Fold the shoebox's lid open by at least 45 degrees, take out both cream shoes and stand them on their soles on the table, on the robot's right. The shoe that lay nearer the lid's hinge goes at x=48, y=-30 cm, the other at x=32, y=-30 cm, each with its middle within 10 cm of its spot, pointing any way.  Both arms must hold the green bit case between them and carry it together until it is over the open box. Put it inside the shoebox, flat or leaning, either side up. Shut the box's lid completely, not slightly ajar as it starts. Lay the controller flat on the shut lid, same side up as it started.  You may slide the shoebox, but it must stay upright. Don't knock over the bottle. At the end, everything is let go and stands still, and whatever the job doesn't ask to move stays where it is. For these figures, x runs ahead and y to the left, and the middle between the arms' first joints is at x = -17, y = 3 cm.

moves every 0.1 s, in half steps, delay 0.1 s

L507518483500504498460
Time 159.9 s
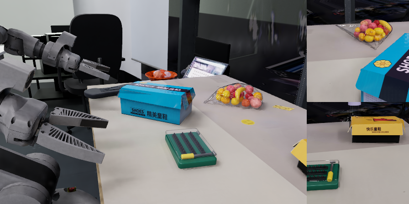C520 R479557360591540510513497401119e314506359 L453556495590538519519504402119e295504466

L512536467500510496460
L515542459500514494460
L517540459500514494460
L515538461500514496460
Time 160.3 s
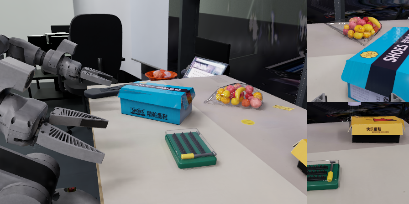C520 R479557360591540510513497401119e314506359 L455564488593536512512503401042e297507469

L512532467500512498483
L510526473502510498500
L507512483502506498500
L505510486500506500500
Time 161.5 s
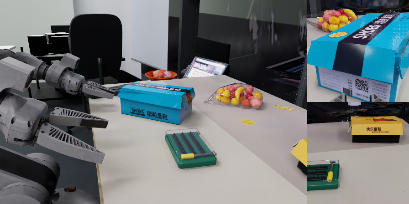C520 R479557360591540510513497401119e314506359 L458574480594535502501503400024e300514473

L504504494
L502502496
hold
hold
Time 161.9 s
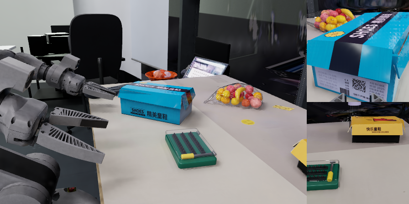C520 R479557360591540510513497401119e314506359 L459574479594535501500503400024e302516475

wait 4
L528500494502506502500
L553500486502512504500
L545470489502522506500
L528444492503528508500
L511430483503532510500
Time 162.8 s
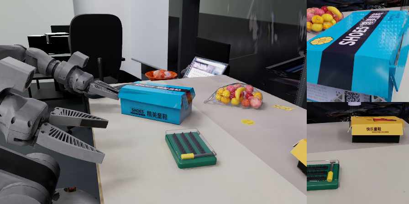C520 R479557360591540510513497401119e314506359 L466570477591540489486504401024e307521483

L502426478503534512500
L506434468503532510500
L511444461503530508500
L525472456502520506500
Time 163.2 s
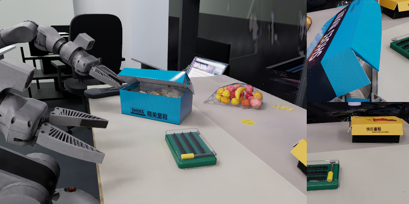C520 R479557360591540510513497401119e314506359 L468558472583547469464503407024e314525496

L539496453504512504500
L526500472502506500500
L525506488
L527518486
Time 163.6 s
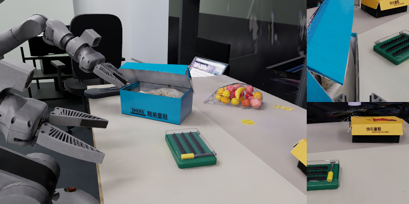C520 R479557360591540510513497401119e314506359 L474559464580549465458503409024e324530503

L527516488
L516508497e519504515
L512508499e515500515
L512510495
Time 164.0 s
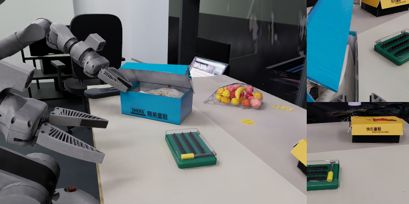C520 R479557360591540510513497401119e314506359 L477562463580549466459504409024e328532505

L512510495
L512508497
L510506499
L508504501
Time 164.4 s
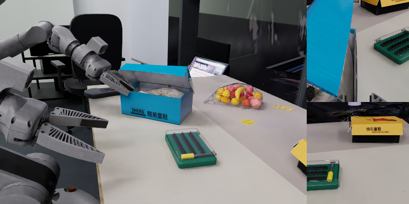C520 R479557360591540510513497401119e314506359 L479564461580549465458504409024e330533506

L508504499
L508506499
L508504499
L506502502
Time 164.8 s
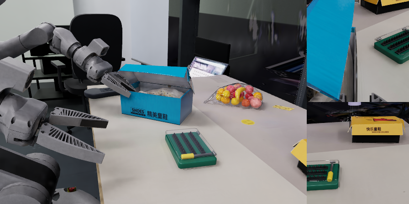C520 R479557360591540510513497401119e314506359 L480566461580549465458504409024e331533506

L504498502
L502498502
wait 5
L500500500500502500495
L500500500500502502495
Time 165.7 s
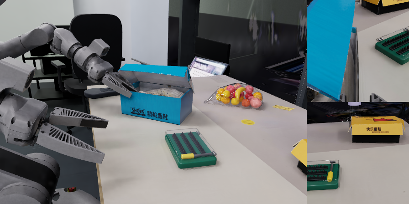C520 R479557360591540510513497401119e314506359 L480566461580549465458504409022e331533506

L500498500500500500490
L498498500500500500491
L500500500500500500493
L500500500500500500495
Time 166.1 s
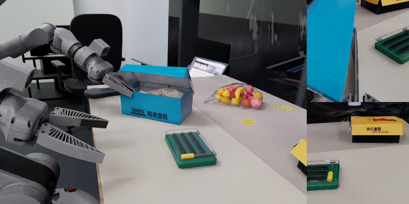C520 R479557360591540510513497401119e314506359 L480565461580549465458504409007e331533506

L500500500500500500495
hold
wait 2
L498500506500504500505
L497498510500508500500
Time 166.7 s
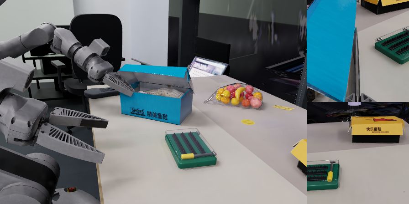C520 R479557360591540510513497401119e314506359 L480565462580549465457504410003e331532507

L497498516500514500500
L497496520500520500500
L496496524500524500500
L496498528500526500500
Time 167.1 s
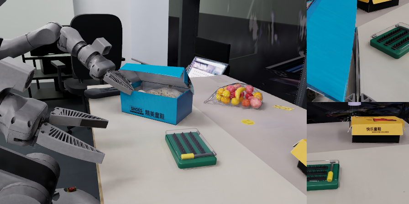C520 R479557360591540510513497401119e314506359 L480565466574549455446504416003e334529513

L498498532500528498500
L500498534500528498500
L503498538500528500500
L505496540502528500500
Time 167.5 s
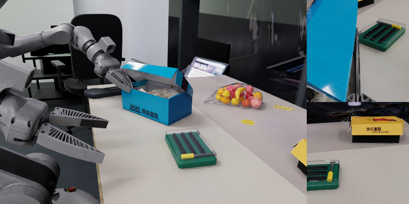C520 R479557360591540510513497401119e314506359 L479565472563549440430503429003e340524521

L506496528502514498500
L505496522500512498500
L501498518500518500500
L505496522500518500500e543460539
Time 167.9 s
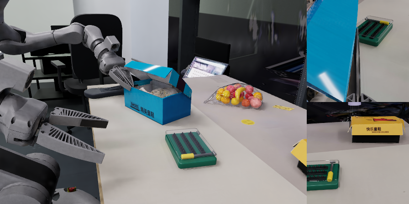C520 R479557360591540510513497401119e314506359 L480565477556549433422503438003e347520527

L505496514500510498500e526460532
L503498514502508498500
L501502510502508500500
L503498510500508500500
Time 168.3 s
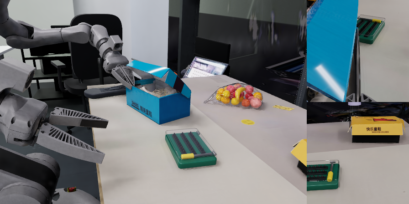C520 R479557360591540510513497401119e314506359 L480565480551549430418504443003e353514533

L503496510500508500500e526464522
L503496510500508498500e528456526
L503500514502508498500
L501502510500508500500
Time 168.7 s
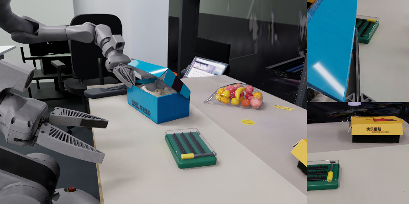C520 R479557360591540510513497401119e314506359 L481565481547549427415504448003e357510536

L502496506
L502496502e507482508
Le502484506
hold
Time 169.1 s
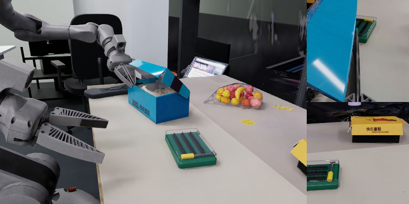C520 R479557360591540510513497401119e314506359 L481565482546549426414504450002e360508537

hold
hold
hold
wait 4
L497472512502498500540
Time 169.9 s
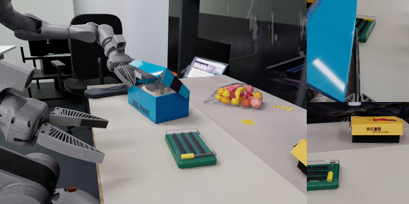C520 R479557360591540510513497401119e314506359 L481565482545549425414504450002e359506537

L492446523502498500540
L488446535506496506529
L489450545509492509510e485432515
L495452548513490513505e489426513
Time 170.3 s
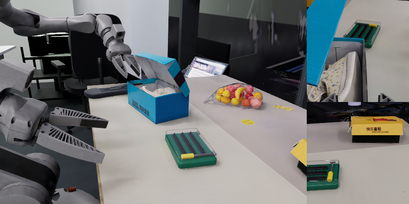C520 R479557360591540510513497401119e314506359 L481551490549551429416505446046e356500539

L495464548515488515500
L511460541515486513500
L522460531515486513500
L536460526515488511500
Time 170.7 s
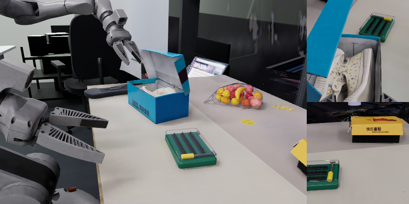C520 R479557360591540510513497401119e314506359 L483543498550563440421503439047e357488540

L544462523515490509500
L538472522513490507500
L529480518510492505500
L504502494506496502500
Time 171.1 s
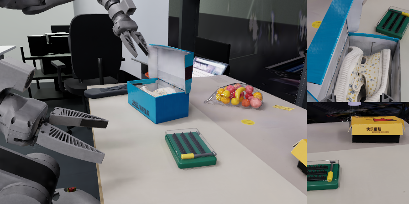C520 R479557360591540510513497401119e314506359 L490537501549570448425504434047e362481541

L484516473504498498500
L479530453506500496500e474558500
L482538443508502495500e482556497
L493518454506502496500
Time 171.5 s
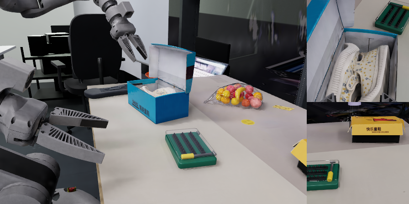C520 R479557360591540510513497401119e314506359 L487543493551571451425509435047e362483541

L502520468512506503500
L508528471519510509500
L511512485516508505500e544468503
L518504497519508507500e556438498
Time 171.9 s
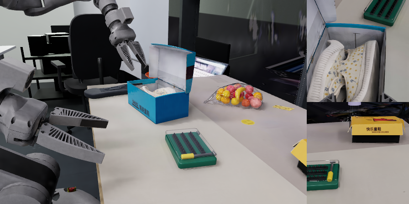C520 R479557360591540510513497401119e314506359 L487549486545577455421510440047e368480542

L524500494519510511500
L537482512522510504500
L537470508516508499500e555524506
L538466497514508499500e559538506
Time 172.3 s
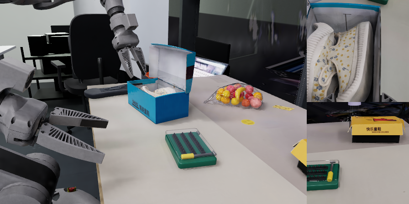C520 R479557360591540510513497401119e314506359 L487555485534585461416508446047e379476542

L535468488510506497500
L525480490508506499500
L516490495506506502500
L516490497506504502500
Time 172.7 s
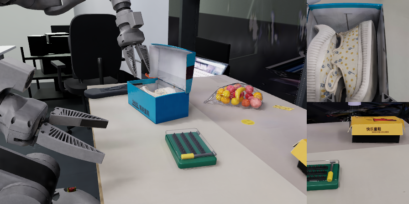C520 R479557360591540510513497401119e314506359 L491554483531588464414510451047e388481542

L514496499506502504500
L514494497506502504500
L512492497
L510490499e508482499
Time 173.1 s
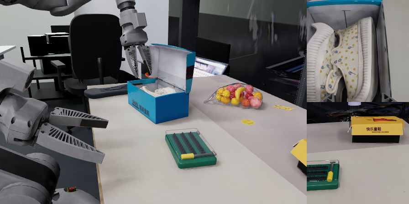C520 R479557360591540510513497401119e314506359 L493554482527590467412509453047e394481542

L504496502e500482502
L509488507
L504494504
L502496502
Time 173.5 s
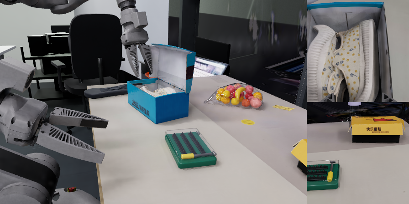C520 R479557360591540510513497401119e314506359 L493554482528590467413509452047e395480542

hold
hold
L504528496500502502500
L505556490496502506500
L505562488495500508500
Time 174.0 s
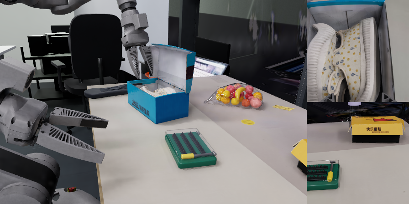C520 R479557360591540510513497401119e314506359 L494559481526591466412507453047e396481541

L503538492
L505530492
L506534494e510502497
L501534492e508500497
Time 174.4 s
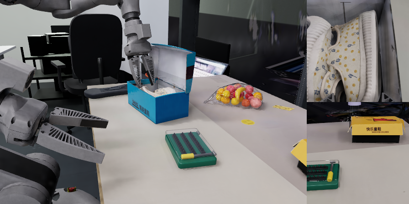C520 R479557360591540510513497401119e314506359 L494568480523591465412504453047e398484540

L508518497
L506518496
L502518494
L502516496
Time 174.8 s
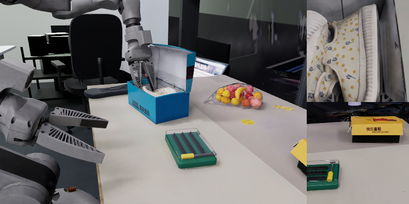C520 R479557360591540510513497401119e314506359 L495570479524591465412505453047e399485540

L502514498
L502514500
L502514500
L500516500
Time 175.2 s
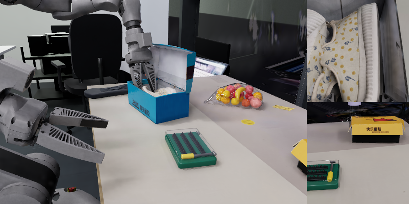C520 R479557360591540510513497401119e314506359 L496572478524591465412505453047e400486540

L500514500
L498512500
L498510500
L498508500
